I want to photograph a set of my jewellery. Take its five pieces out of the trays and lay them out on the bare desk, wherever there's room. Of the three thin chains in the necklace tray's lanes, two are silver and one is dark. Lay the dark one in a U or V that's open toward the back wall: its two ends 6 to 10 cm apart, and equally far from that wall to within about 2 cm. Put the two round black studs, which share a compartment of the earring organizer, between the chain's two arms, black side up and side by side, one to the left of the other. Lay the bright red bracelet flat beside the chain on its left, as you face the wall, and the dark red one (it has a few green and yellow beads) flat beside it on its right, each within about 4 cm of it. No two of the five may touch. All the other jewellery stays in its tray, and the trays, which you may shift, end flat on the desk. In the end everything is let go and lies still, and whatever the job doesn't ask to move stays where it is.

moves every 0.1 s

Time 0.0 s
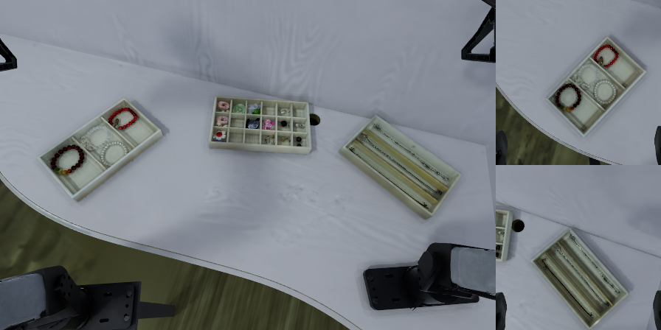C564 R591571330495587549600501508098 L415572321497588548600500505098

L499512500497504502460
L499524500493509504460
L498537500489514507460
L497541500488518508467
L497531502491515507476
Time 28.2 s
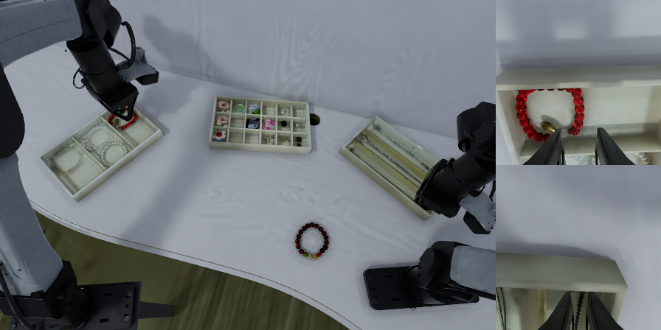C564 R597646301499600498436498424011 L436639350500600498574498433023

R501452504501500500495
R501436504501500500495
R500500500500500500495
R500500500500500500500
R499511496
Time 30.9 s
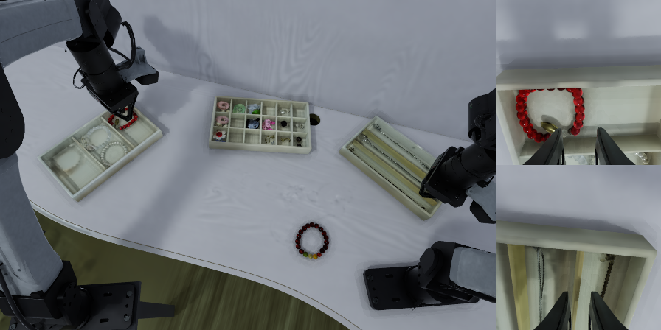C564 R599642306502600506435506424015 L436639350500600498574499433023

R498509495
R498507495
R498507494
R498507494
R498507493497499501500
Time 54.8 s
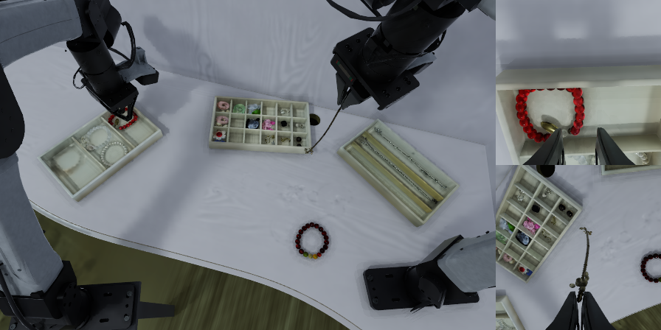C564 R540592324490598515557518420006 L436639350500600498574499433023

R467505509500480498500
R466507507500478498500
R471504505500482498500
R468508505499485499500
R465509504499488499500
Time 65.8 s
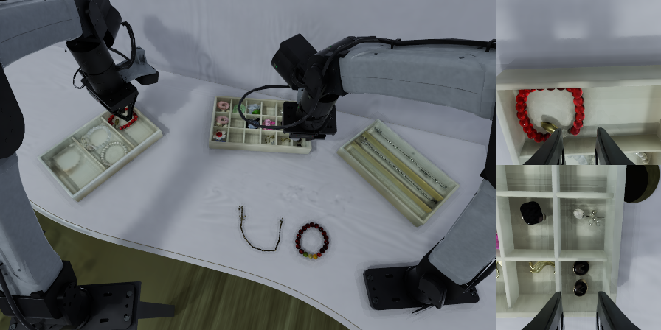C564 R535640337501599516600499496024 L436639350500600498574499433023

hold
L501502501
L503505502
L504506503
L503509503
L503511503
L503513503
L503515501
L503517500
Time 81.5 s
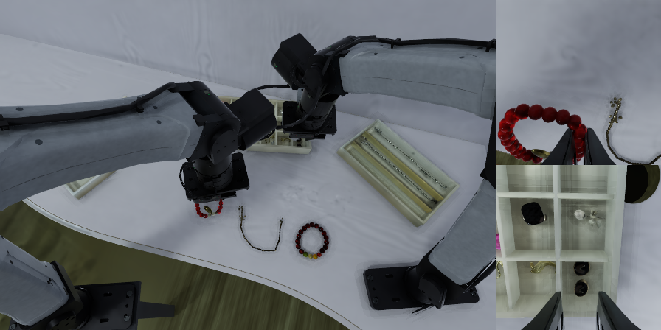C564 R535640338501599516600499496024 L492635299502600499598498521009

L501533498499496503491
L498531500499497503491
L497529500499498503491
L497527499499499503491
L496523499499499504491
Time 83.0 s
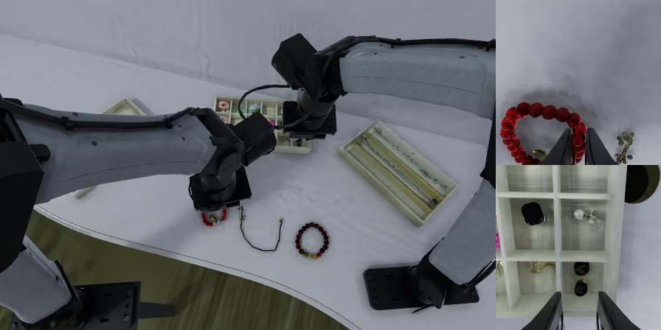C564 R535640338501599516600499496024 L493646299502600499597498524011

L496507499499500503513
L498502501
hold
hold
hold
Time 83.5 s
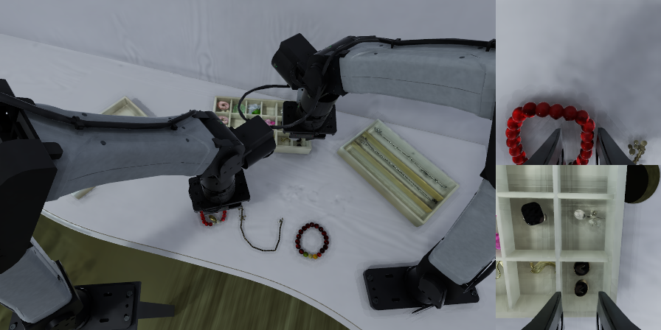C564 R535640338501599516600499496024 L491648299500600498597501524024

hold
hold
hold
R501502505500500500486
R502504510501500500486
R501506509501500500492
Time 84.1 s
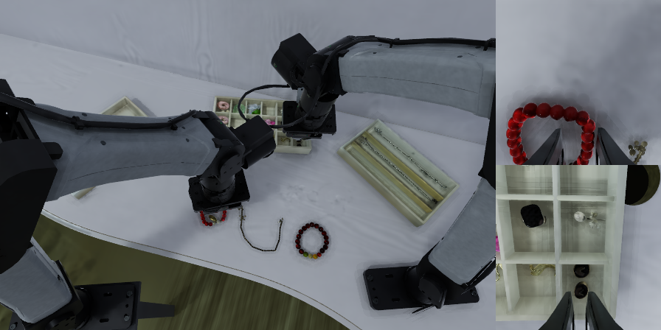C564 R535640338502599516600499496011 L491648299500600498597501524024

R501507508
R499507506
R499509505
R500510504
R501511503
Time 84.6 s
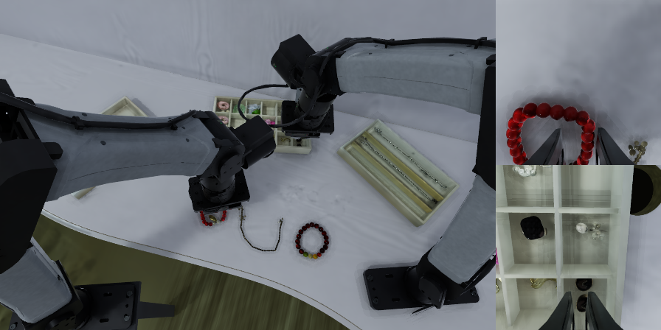C564 R535642340501599517600500496011 L491648299500600498597501524024

R502510501500500500506
R502508500499500500506
R503507500
R503506499
R502506499
R502505499
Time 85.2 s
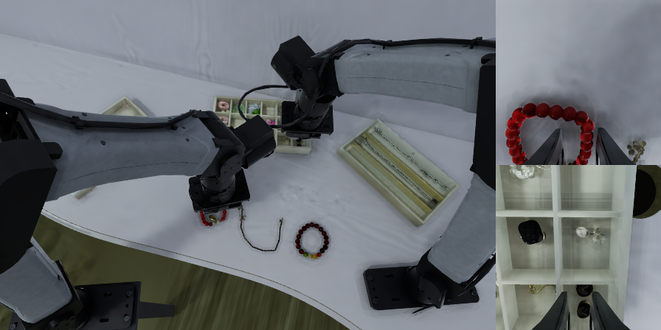C564 R535643340501599517600500495016 L492648299500600498597501524024

R502508499
R502509499
R501509499
R500508500
R499507501
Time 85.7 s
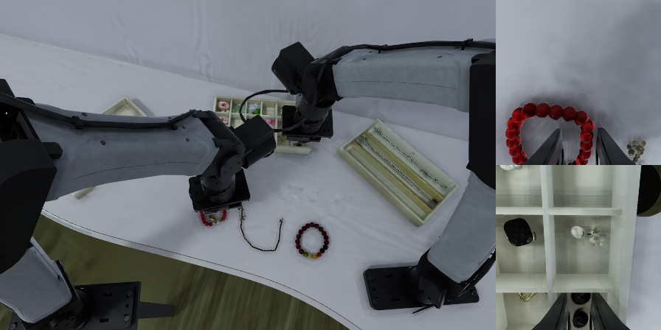C564 R535646340501599516600499495016 L492648299500600498597501524024

R499506501
R499504501
R499503500
hold
hold
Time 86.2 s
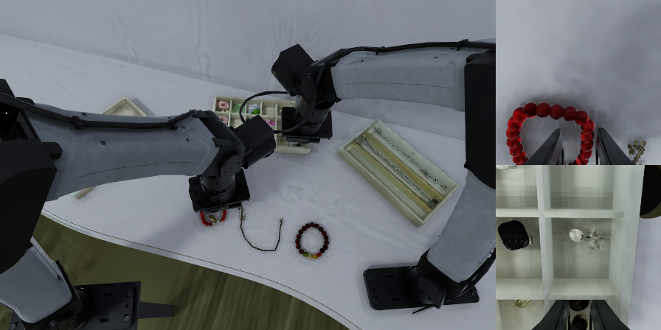C564 R535647340501599516600500495016 L491648299500600498597501524024

hold
R499503500
R499504500
R499504500
R499504500
R499504500501499500492
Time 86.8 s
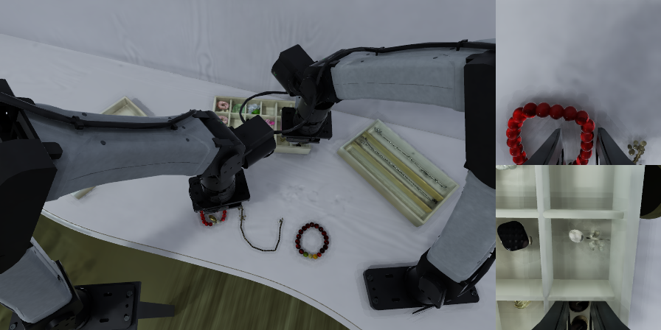C564 R535647340501599516600500495016 L491648299500600498597501524024

R499504500501499500492
R501504500500500499495
R502504500
R502503500
R501503500
R501503500500500499505
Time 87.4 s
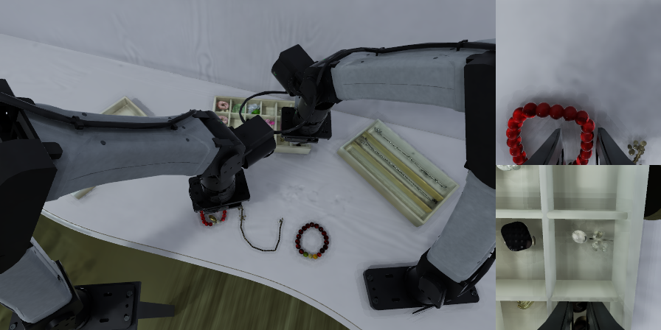C564 R535647340500599516600501496012 L491648299500600498597501524024

R501503500
R502504500
R501503500
R501503500
R501503499
R501503500
R501503500
R502498500 L500485500
R501492500 L500470500
R501485499 L490461502
R501478499 L479457504
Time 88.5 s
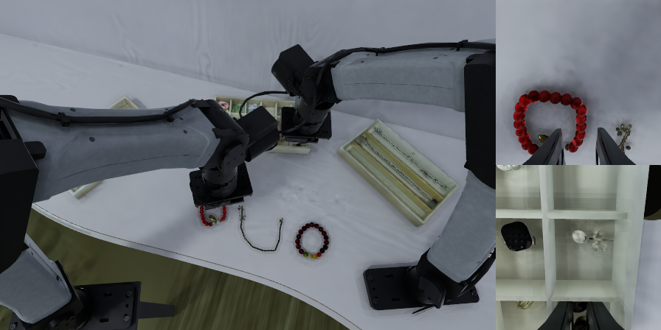C564 R535647340500599516600501496012 L492644299499600498597501524024

R501474500 L471460503
R498467497 L463468505
R496463492 L459475506
R495459489 L457480505
R490464478503499501500 L455483504
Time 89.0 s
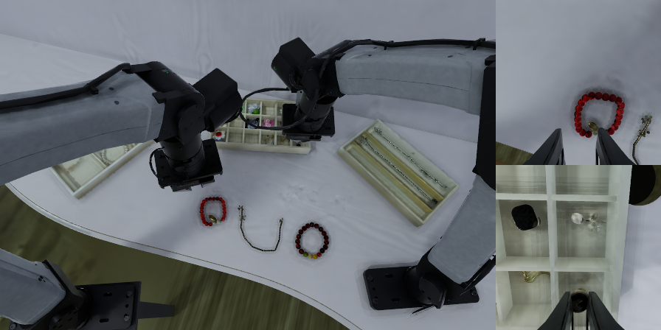C564 R534642337501599515600500496012 L478631304501600499596500527024

R486471469 L454484502499503501500
R486478462502499500500 L456485502499504501500
R492485465500495499500 L455485502500504500500
R496487474500492498500 L455485502500505500500
R498487481501489499500 L456486502500505500500
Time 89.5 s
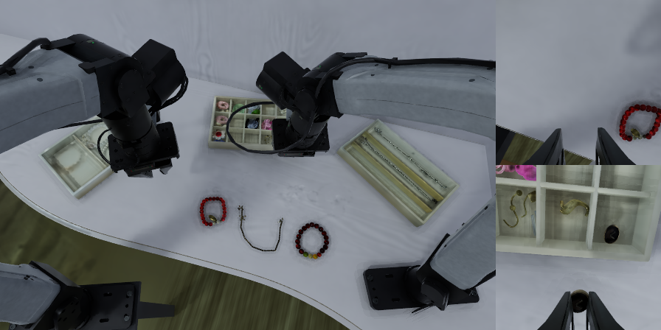C564 R529638326499599515600500504012 L461625308501600499596500528024

R495487478501483499500 L458486502499505500500
R493486472501478500500 L459485503499505500500
R490486469500475500500 L472488501500505500500
R489487468500474501500 L486489500502505499500
R488487468500473501500 L497492499503505499500
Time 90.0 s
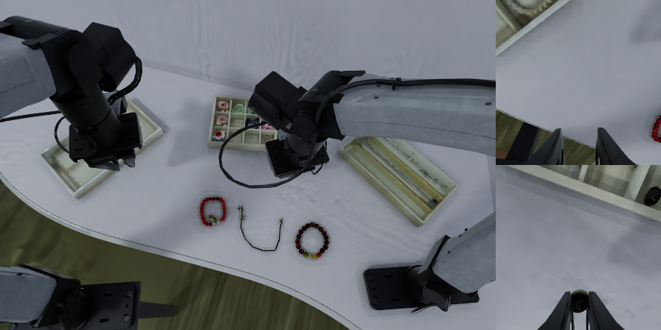C564 R526638315497599513595498531012 L449622309500600496596501527024

R488488467500473501500 L500493499503504499500
R487488468500473502500 L501494500503503499500
R487488469501473503500 L500494500503502499500
R487489469501473503500 L500495500
R486488469501473503500 L500497500
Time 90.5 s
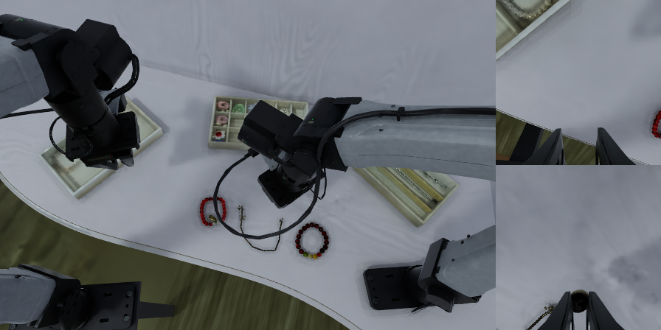C564 R522638302494599510579499561012 L449621309500600498597500524024

R485488469501473504500
R486488469502473504500
R487490469502473504500
R487490471502473504500
R489500477502479504500
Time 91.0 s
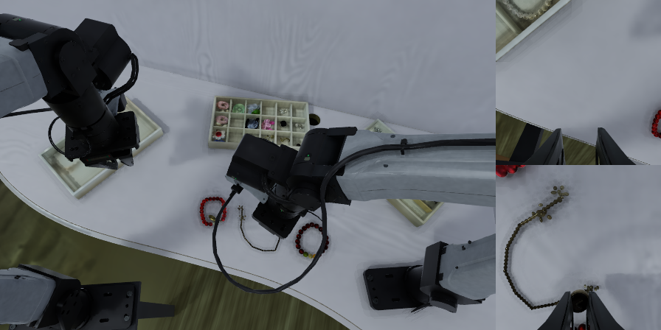C564 R517638291490599508555499584012 L449620309501600499597500524024

R491508483501484504500
R493507489501490504500
R493507495501494504500
R492507498501497504500
R494509498500498502500
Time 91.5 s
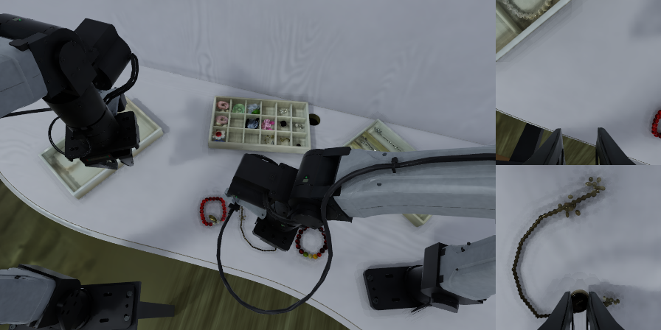C564 R516644288487599508546499589012 L449620309501600499597500524024

R495508498
R495506498
R496502498
R497502497
R497503497
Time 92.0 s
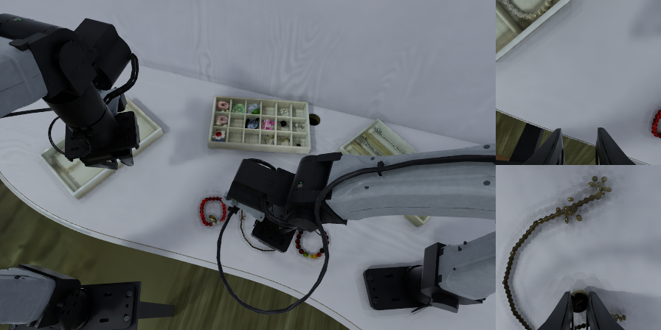C564 R516647288487599508546499589012 L449620309501600499597500524024

R497505497
R497503497
R497500497
R497499497
R497499497
R497499497
R497499497
R497499497
R497499497500499501514
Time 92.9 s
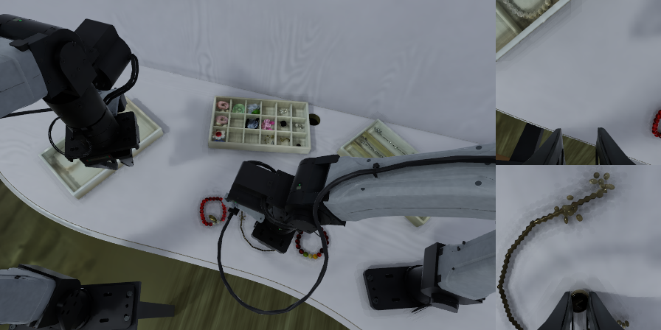C564 R516648288487599508546499589014 L448620309501600499597500524024

R497499497500499501513
R497499497499499502509
R498499496
R498499496
R498499496
R498499496
R498499496
R498499496
R498499496
R498499496
R498499496
R498499496
R498499496
R498482496
R498464496
R500448501498502501500
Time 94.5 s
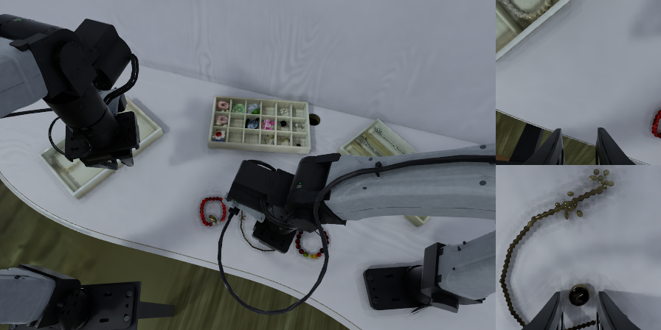C564 R516646288487599508545499589024 L449620309501600499597500524024

R500435508499505502500
R507449518496512501500
R518469525493519497500
R525486529491524495500
R523492529490525495500
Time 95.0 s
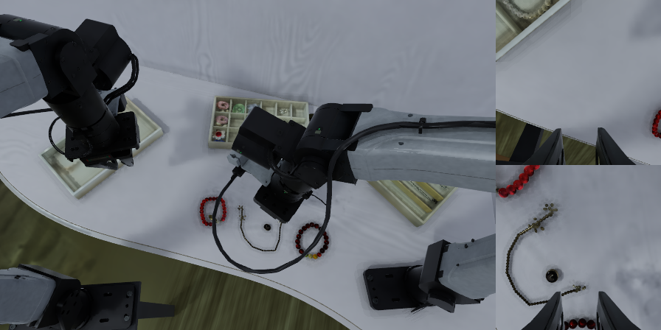C564 R518633297487599506561503580024 L449621309501600499597500524024

R519493530490526496500
R517492531491526497500
R516491532492526497500
R515490531492526497500
R516491531492527497500
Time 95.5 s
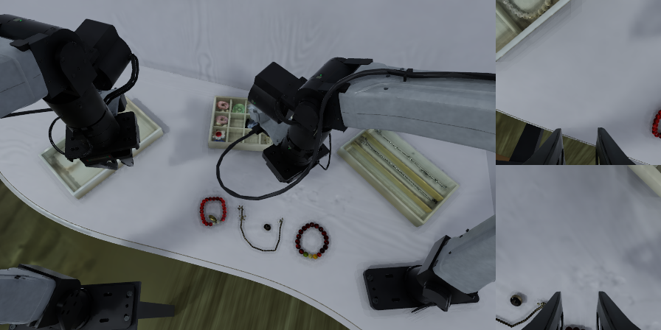C564 R524633312492600501583507555024 L449621309501600499597500524024

R516491531492527496500
R517491530492527496500
R517491531493527495500
R518491530493527495500
R519492530493527494500
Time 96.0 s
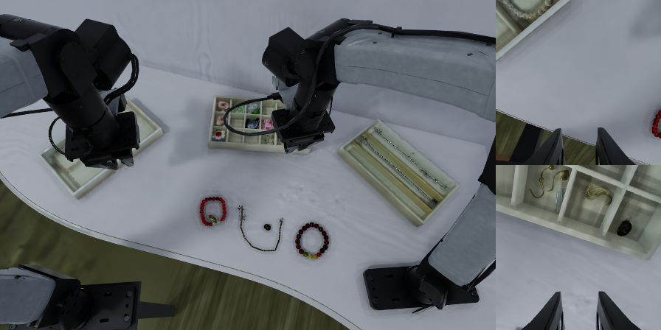C564 R528633326495600496596506527024 L449621309501600499597500524024

R518495526493528493500
R516497521493527493500
R513497511494520494500
R510501504495513496500
R508503500497507497500
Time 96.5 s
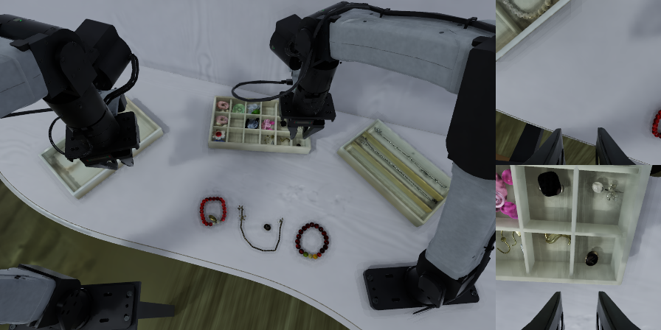C564 R532635335498600491600502500024 L449621309501600499597500524024

R506505499498504498500
R505506500498503498500
R505507500498503499500
R505507501499503499500
R505506500
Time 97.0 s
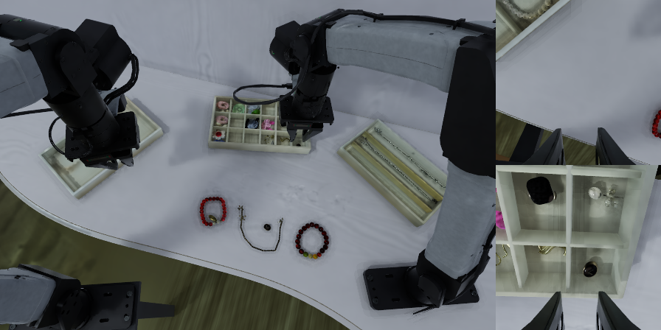C564 R533639336499600490600501498024 L449621309501600499597500524024

R505506501
R505504501
R505502500
R505499499
R504498498
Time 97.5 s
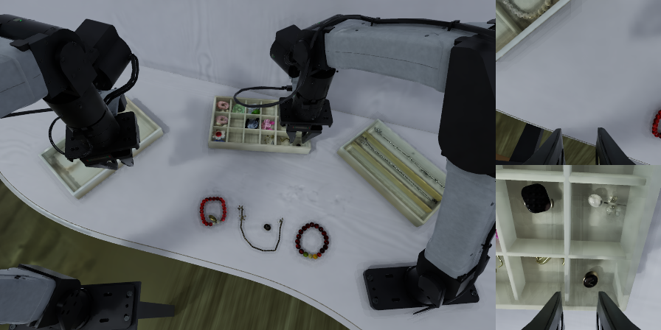C564 R533641336498600491600502498024 L449621309501600499597500524024

R504497498498502499500
R505497498498502498500
R505497498498502498500
R504498498
R502497499
R500497500
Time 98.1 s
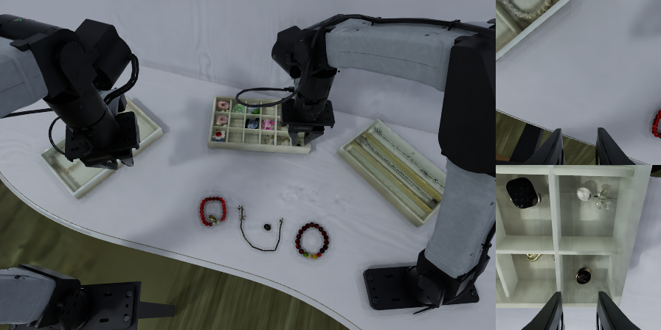C564 R534641335499599489600500496024 L449621309501600499597500524024

R499497502
R499498502
hold
hold
hold
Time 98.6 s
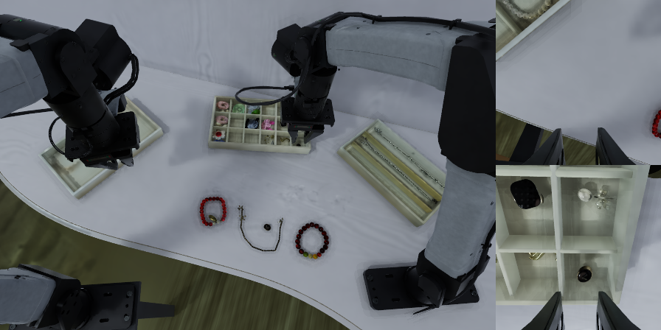C564 R534640336499599489600500496024 L449621309501600499597500524024

R501504502500499500486
R502507503500499500486
R502509503501499500492
R501510503
R501510502
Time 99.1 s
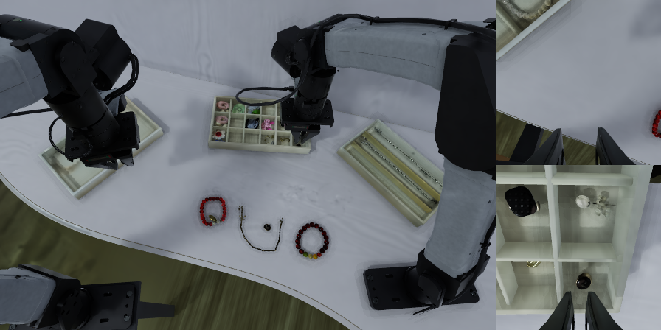C564 R534642336499599489600500495011 L449621309501600499597500524024

R501511500
R502510500500499500506
R501508500500499500506
R501506500
R501504500
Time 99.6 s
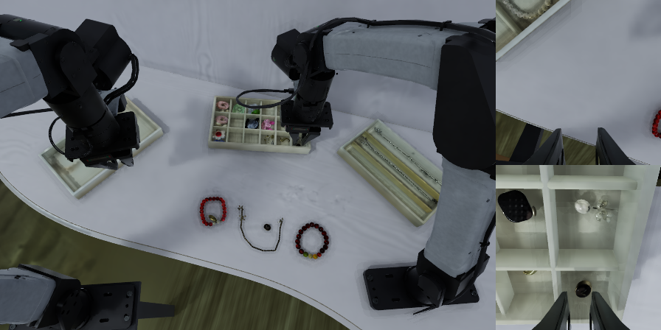C564 R534644336500599489600500495016 L449621309501600499597500524024

R501504500
R501504500
R501506500
R501508499
R501509500
R500509500
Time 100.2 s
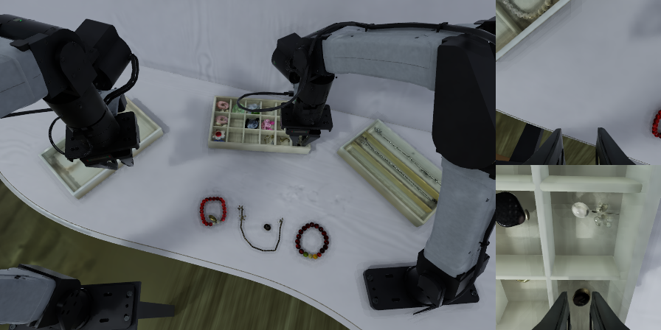C564 R535645336500599489600500496016 L449621309501600499597500524024

R500508500
R499507500
R499504500
R499503500
hold
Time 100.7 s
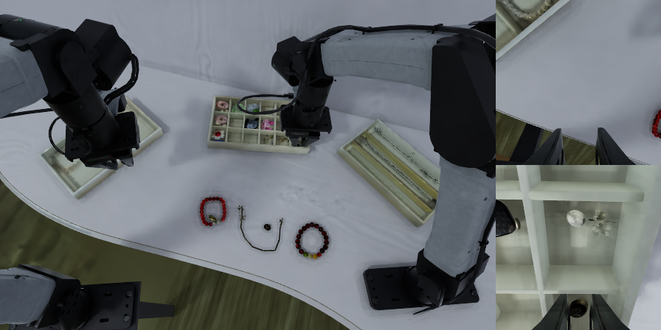C564 R535647336500599489600500496016 L449621309501600499597500524024

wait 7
R500501498
R500501498500500500492
R500501498499500500492
R501501498499500500495
R501501498
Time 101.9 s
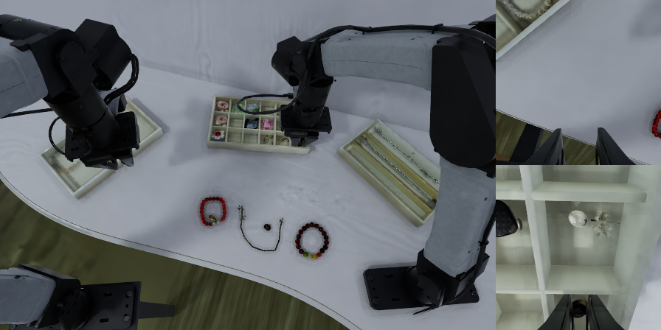C564 R535647336499599489600500496012 L449621309501600499597500524024

hold
hold
R500501499500500500505
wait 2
R501501498
R501501498
R501501498
R501501498
R501501498
R501496498
R501490498
R501481499
R500472500
R495463492
R490456485
R484459474501499501500
R477464465
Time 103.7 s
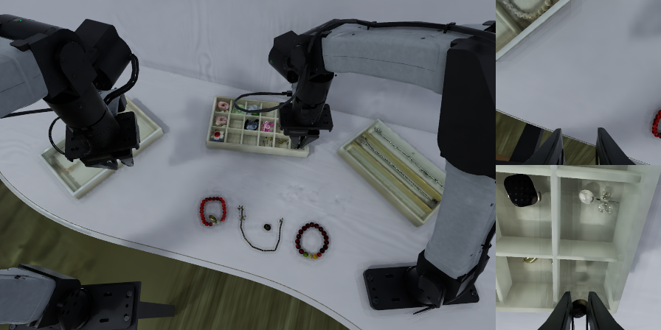C564 R532641332500599489600499498012 L449621309501600499597500524024

R477473464501499501500
R483481466501493501500
R488484472501487501500
R488484475502482501500
R485483476503478502500
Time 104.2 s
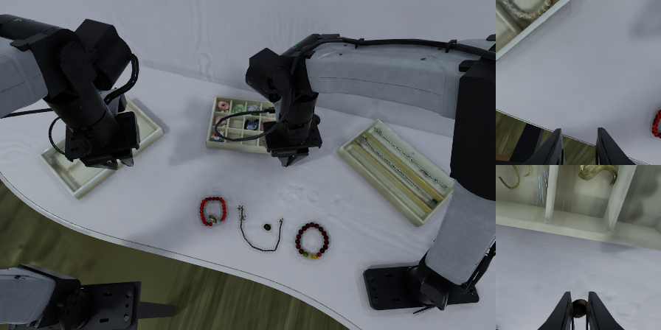C564 R525639320502599488599499513012 L449621309501600499597500524024

R484483475503475502500
R485484475503474502500
R485484476504474502500
R485484476504474502500
R485484476504474502500
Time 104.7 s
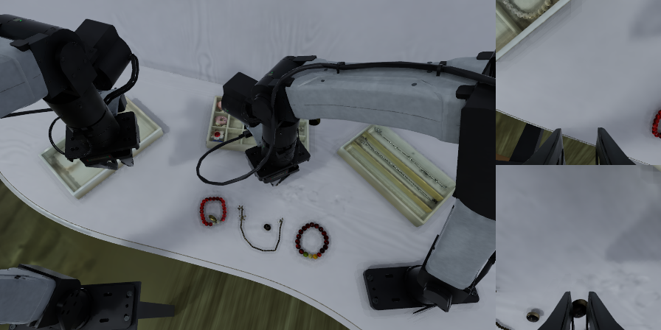C564 R519639309506599489589500545012 L449621309501600499597500524024

R484484477503474502500
R485485477503474502500
R485484477502474502500
R485484476502474502500
R485484476502474502500
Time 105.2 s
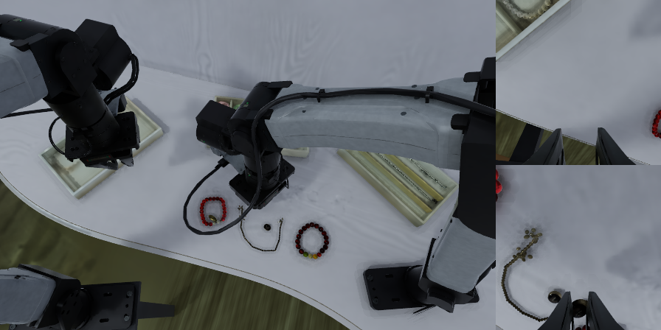C564 R512639298508599491570501572012 L449621309501600499597500524024

R485485477502474501500
R485486478501474501500
R487496483501479501500
R491505488501485501500
R494509494501491500500
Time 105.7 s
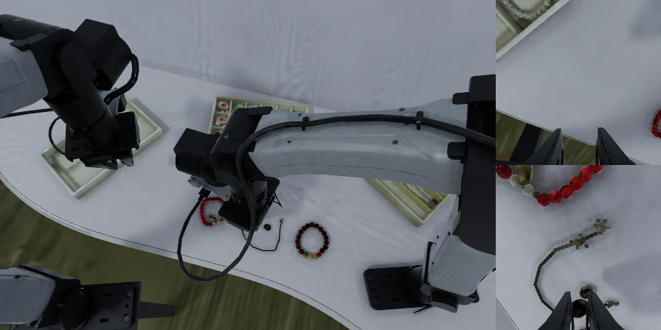C564 R508639291509599494549501587012 L449621309501600499597500524024

R497512498501495500500
R497511500501497500500
R498509500
R497508500
R497506500
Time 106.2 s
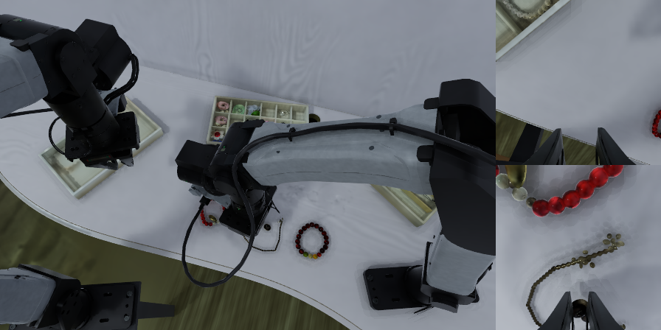C564 R508646290510599493545501589012 L449621309501600499597500524024

R497502500
R498502500
R498502499
R499505499
R499503499
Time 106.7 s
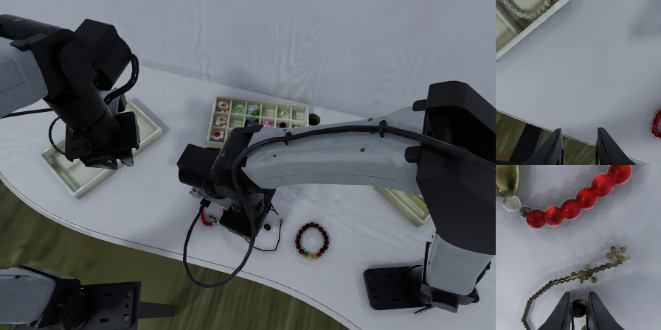C564 R508648290510599494545501589012 L449621309501600499597500524024

hold
R498499499
R498498500
R498498499
R498499499
R498499500
R498499500501500500514
R498499499501500500513
